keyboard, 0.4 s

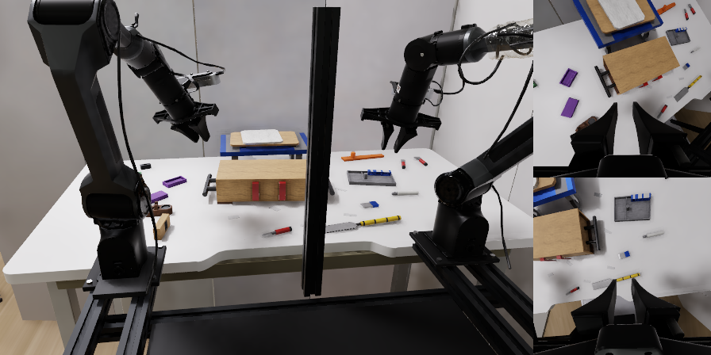R 275 288 836, -9 94 32, 99 12 -6, 23. L -155 283 888, 37 85 38, 89 -22 -39, 24. Camera 475, 0 40 92, 100 0 0

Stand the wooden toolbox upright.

R> a38 f18 w4 e5 l3 x1 L> d6 f36 w21 k4 j1 x1
